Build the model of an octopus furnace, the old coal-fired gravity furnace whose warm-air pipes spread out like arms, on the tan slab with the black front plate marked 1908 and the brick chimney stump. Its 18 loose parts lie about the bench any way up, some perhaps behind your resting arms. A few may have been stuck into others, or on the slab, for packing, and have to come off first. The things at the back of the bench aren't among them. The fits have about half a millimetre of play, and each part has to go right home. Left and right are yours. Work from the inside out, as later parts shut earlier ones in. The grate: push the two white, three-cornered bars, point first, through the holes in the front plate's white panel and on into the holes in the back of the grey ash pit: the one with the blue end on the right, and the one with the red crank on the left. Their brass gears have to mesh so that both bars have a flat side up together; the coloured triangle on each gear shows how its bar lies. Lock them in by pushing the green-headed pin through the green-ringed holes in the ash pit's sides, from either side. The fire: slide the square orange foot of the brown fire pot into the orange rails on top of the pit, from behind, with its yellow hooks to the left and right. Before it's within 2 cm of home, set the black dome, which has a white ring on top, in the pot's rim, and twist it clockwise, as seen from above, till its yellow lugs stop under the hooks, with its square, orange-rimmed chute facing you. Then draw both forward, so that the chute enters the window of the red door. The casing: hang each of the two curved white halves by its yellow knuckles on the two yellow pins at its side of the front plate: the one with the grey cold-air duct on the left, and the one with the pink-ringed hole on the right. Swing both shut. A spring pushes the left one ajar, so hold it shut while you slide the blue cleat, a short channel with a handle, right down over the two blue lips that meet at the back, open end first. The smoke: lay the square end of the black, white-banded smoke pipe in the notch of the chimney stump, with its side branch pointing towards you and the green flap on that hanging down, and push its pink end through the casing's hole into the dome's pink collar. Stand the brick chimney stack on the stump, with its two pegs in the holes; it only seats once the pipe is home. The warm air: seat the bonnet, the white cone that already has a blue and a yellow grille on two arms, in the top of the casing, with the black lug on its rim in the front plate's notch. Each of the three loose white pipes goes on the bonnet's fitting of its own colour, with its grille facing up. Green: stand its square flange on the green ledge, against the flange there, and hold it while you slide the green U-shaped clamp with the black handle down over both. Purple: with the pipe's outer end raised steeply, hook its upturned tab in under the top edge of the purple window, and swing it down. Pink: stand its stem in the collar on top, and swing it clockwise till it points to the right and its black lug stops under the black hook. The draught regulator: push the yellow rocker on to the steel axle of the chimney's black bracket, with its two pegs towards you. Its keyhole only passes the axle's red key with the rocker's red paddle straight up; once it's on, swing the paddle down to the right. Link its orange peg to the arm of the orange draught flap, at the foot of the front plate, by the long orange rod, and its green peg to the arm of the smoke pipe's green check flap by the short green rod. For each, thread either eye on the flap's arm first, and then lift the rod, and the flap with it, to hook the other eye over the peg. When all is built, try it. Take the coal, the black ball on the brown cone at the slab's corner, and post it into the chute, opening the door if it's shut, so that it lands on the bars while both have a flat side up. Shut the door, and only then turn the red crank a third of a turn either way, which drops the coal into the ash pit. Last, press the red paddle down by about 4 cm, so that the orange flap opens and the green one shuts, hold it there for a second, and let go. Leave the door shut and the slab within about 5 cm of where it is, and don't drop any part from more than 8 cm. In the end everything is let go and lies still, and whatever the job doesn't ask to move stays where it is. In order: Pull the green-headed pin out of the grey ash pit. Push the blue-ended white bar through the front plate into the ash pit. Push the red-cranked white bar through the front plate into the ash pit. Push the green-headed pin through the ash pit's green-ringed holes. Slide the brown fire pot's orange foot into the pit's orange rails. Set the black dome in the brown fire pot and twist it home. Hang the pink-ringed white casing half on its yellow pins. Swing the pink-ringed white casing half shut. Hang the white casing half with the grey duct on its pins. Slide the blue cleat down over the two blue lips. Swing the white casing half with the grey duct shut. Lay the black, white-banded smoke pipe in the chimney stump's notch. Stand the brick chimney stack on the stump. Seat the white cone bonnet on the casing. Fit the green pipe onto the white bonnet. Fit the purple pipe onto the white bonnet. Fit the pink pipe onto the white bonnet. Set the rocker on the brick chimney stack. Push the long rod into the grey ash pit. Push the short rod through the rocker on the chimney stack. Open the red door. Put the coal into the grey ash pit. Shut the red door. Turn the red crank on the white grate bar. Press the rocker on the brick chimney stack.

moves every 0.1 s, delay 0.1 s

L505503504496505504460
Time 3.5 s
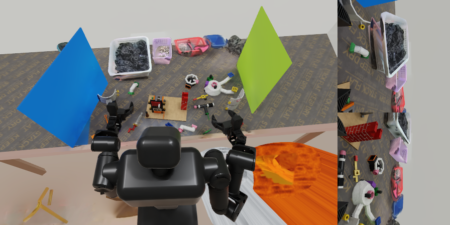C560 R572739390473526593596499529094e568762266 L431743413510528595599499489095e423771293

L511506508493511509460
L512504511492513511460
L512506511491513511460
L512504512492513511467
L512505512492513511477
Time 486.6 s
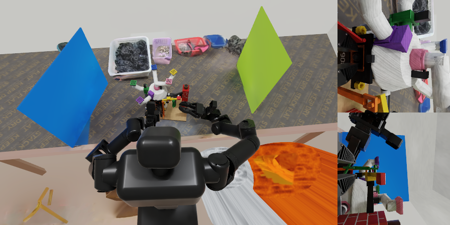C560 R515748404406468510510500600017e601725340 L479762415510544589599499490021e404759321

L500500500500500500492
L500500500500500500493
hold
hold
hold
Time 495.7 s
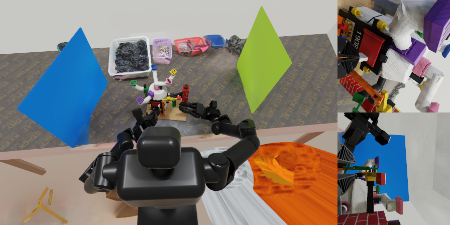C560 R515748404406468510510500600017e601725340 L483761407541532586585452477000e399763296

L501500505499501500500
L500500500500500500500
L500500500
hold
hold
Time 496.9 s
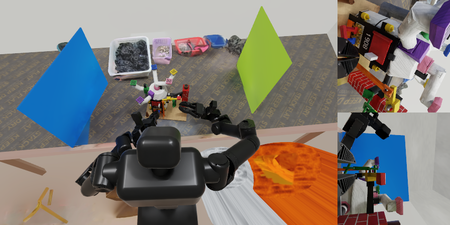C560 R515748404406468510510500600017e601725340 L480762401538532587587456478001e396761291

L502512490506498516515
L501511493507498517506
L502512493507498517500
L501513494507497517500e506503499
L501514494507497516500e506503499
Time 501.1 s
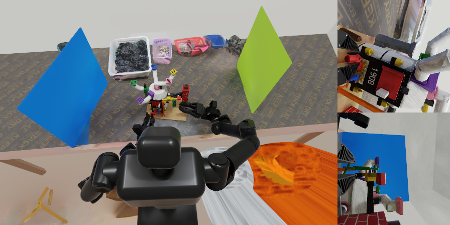C560 R515748404406468510510500600017e602723339 L468777404516515597594469489017e398762282

R526487498498502487483 L495496477500500500506
R525485500500502490489 L497497479
R514484498499501489500 L491490485
R512484498498501485500 L482483487
R510476502499502483500 L476477489
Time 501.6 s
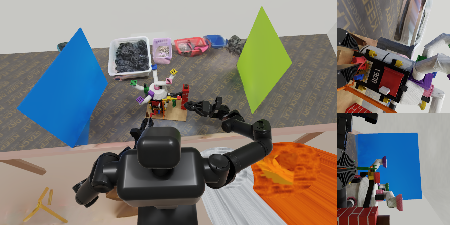C560 R524743403401489513513502599000e612711331 L465774396516516597594469489023e393758278

R501476501499502483500 L476478491
R497474500499501484500 L475477492
R496474501499501484500 L475477492e477475491
R496475502499502483500 L486485495e488486493
R496474501499502483500 L496495498
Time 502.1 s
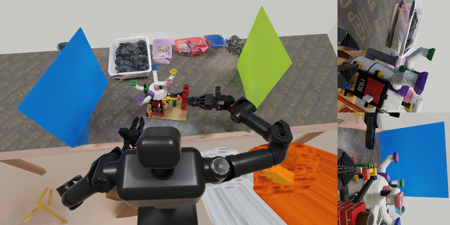C560 R525733404404524517518504598000e619697320 L452763392516515598594469489023e381747275

R493476502500501483500
R489480504500501483500
R483487506500501486500
R479492506500500489500
R482498505499500491500
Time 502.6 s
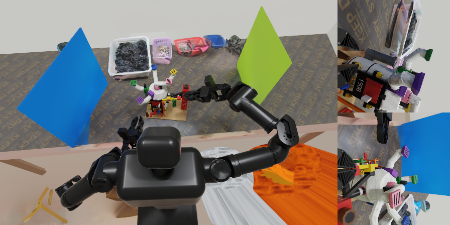C560 R521727406414548518522501598000e619690322 L452763392516515597594469489023e380746274

R486498504499500494500
R489499504500500495500
R491500504500500496500
R492499503
R494500503500501498500
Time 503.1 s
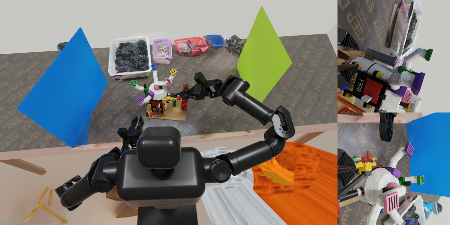C560 R515727408420557517522501598000e615686330 L452763392516515597594469489023e380746274

R494500503500501497500
R493499502500500497500
R494499502
R497499502
hold
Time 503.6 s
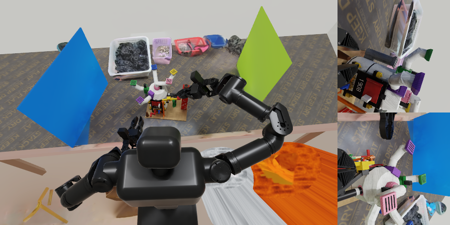C560 R512727409422560518522500597000e613684333 L452763392516515597594469489023e380746274

hold
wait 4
R501505500499500499500
R503511500499501498500
R505514499
R506515498
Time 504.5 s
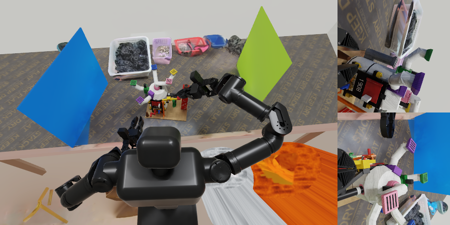C560 R513729410423561518523500597000e613684333 L452763392516515597594469489023e380746274

R506515499
R505515498
R505516498
R504516498
R502511498
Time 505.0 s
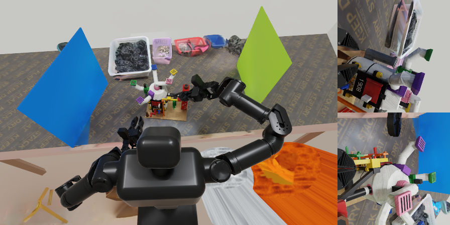C560 R515735410423561518523500597000e614686332 L452763392516515597594469489023e380746274

R501509498
R500509499
R501511499
R501508499
R500506499
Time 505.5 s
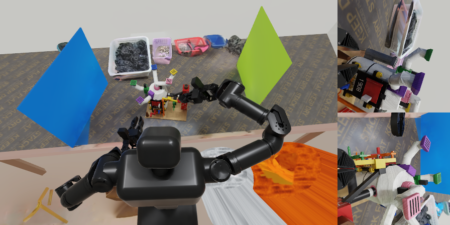C560 R515739409423561518523501597000e614688332 L452763392516515597594469489023e380746274

R500507500
R500508500
R500509499
R499507499
R500505499
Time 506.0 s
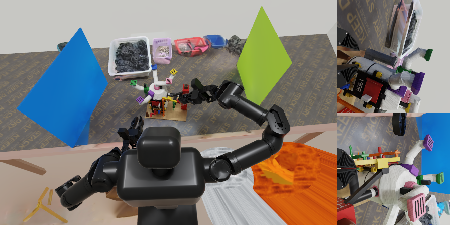C560 R515742409423561518524501597000e614689332 L452763392516515597594469489023e380746274

R500502499
hold
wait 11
R501492500499499500500
R502483500
R500476503
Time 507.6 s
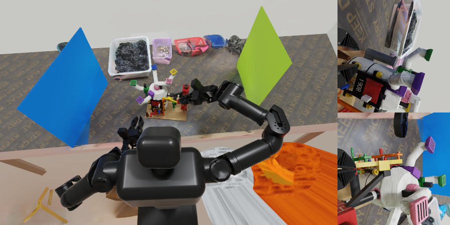C560 R515742408423562516522502597000e614688332 L452763392516515597594469489023e380746274

R497475503
R494477503
R492477503
R494477501501500500525
R497477499501500500525
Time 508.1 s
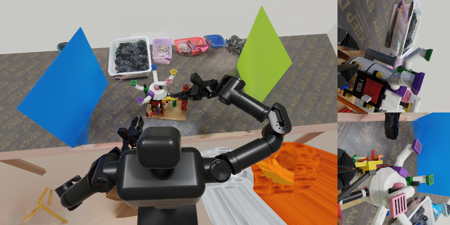C560 R513731409423562516522502597002e613685333 L452763392516515597594469489023e380746274

R503479495500500500521
R508481491500500501508
R511482490
R510482490
R510481489
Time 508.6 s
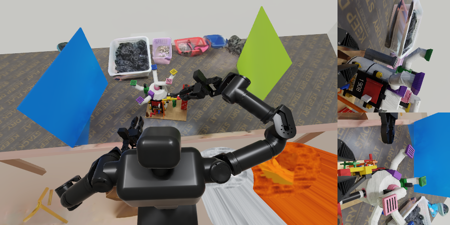C560 R516722405423562516522502597024e615683329 L452763392516515597594469489023e380746274

R510481489
R506488494
R501495499
hold
hold
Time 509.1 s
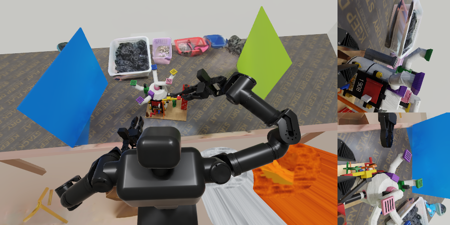C560 R519717402423561517522502597024e616682325 L452763392516515597594469489023e380746274

hold
hold
hold
hold
hold
